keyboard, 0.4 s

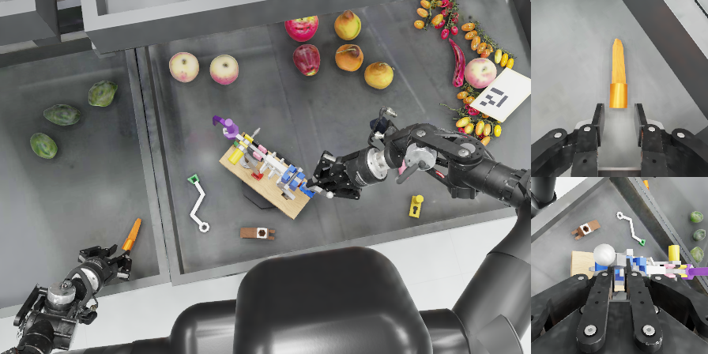R 106 1033 227, -68 73 -10, -66 -54 53, 12. L -374 1259 99, 19 86 46, 93 -1 -37, 33. Camera 1314, 0 97 23, 100 0 0

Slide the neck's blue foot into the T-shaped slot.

R> a8 f1 w8 j1 x12
